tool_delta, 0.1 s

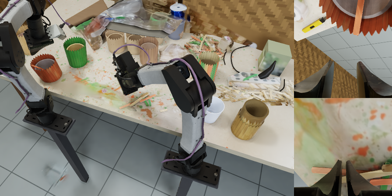R -93 785 658, -34 76 55, 86 1 51, 5. L -501 665 790, -23 96 17, 47 27 -84, 28. Camera 852, 0 79 62, 100 0 0

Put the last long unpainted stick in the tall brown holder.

R507504492480511524507 L500500500500500500501
